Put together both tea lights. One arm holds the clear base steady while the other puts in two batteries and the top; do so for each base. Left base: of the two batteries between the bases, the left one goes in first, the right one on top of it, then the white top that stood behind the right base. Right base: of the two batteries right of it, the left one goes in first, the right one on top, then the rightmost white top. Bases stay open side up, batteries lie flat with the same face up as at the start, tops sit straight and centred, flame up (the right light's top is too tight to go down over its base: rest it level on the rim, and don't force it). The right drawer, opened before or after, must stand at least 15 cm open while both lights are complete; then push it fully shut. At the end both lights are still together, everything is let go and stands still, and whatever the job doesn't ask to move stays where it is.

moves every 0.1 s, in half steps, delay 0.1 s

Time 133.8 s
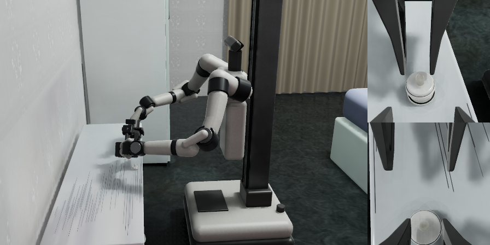C520 R435703703496567425400499504022e505655794 L435701694505545589600500495044e519657626

R505508490
R503502494
hold
R498496500500500500484
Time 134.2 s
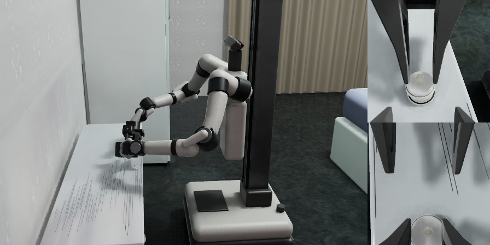C520 R435704702497567425400500504022e505656794 L435701694505545589600500495044e519657626

R498496500500500502484
R498496500500500502492
R498496500
R500496500
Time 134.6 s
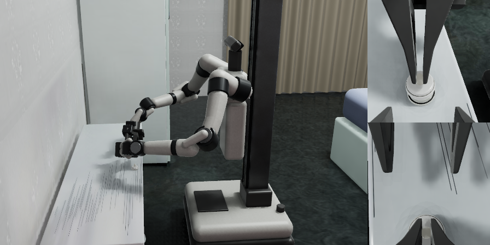C520 R435705702496567426400499504006e505656794 L435701694505545589600500495044e519657626

R500496500
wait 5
R500490502
R500484502
R497482512
R494480520
R494484518
R499488508
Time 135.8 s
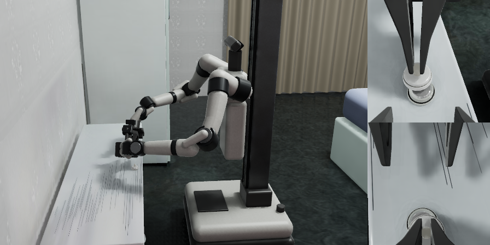C520 R434703705495567426400498505006e506655795 L435701694505545589600500495044e519657626

R505496494
R505500488
R505504488
R507504487
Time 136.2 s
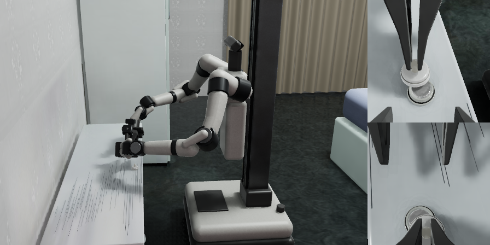C520 R434703704495567426400498505006e506655795 L435701694505545589600500495044e519657626

R507508487
R505510486
R505508490
R504504496
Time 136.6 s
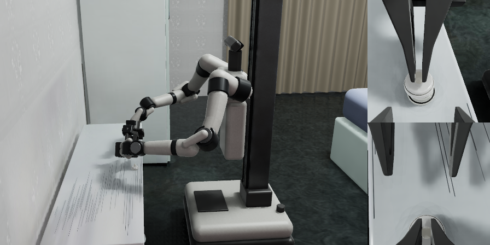C520 R435704702496566425400498504006e505656794 L435700694505545589600500495044e519657626

hold
hold
hold
R502504500
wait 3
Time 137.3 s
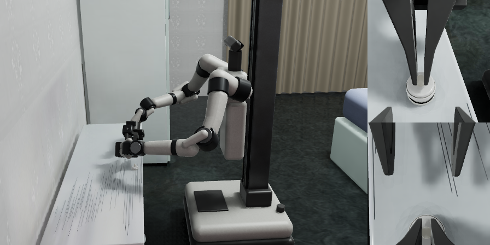C520 R435704702496567425400499504006e505656794 L435700694505545589600500495044e519657627

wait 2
L495506516
L489516531
L493522535
L503526530
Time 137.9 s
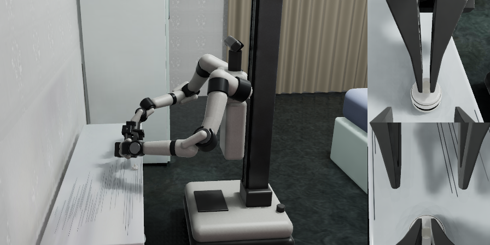C520 R435705701496567425400499504006e505656794 L434702696504545589600500495044e518658628

L506524521
L506526517
L507520515
L505514513
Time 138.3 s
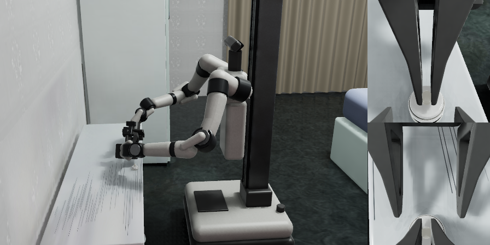C520 R435705701496567425400499504006e505656794 L434705700504545589600500495044e518660631

L505514513
L507516513
L507514511
L505512511
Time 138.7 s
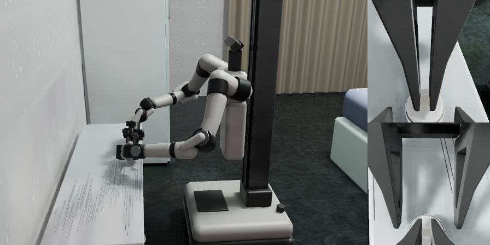C520 R435705701496567425400499504006e505656794 L435707702504545589600500495044e517661632

L503514510
L505512511
L505510509
L504506504
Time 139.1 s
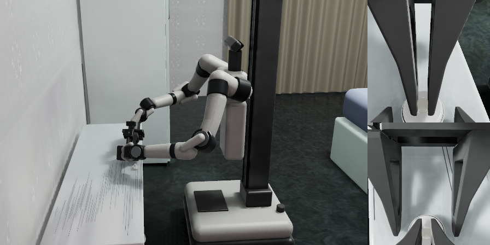C520 R435705701496567425400499504006e505656794 L435709703504545589600500495044e517662632

L502504504
L502504504
L502504502
L504502502
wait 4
L498496500
L494492497
L494494497500498500480
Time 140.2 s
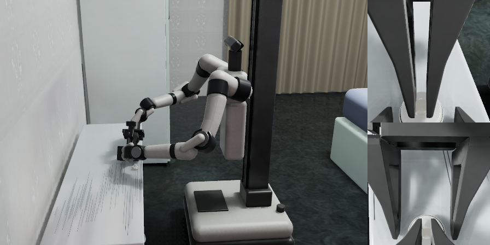C520 R435705701496567425400499504006e505656794 L435709703504545589600500495044e517662633

L496494498500498500480
L496494498500498500489
L496494498
L496494498
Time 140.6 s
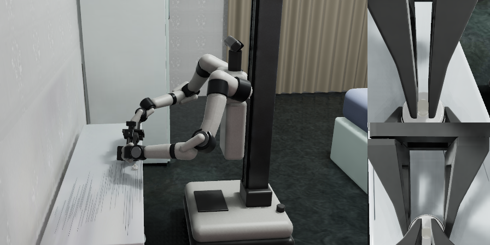C520 R435705701496567425400499504006e505656794 L435709703504545589600501495028e517662633

L496494498
L496494498500500500506
L498496498
R500498500500500500518 L500496500
R500498500500500500518
R500496498500500500513
R498496500
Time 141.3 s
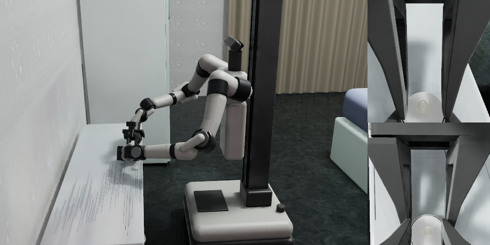C520 R435705701496567425400499504022e505656794 L435709703504545589600501495028e517662633

R498496500
R498496500
R498496500
R498490500
R498486500
R500476498
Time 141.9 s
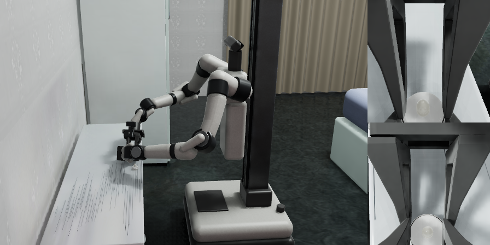C520 R435705701496567426400499504023e505656794 L435709703504545589600500495028e517662633

R500470500
R502456520498500500540
R504448541496502500540
R513468557490516495529 L500498500500500500521
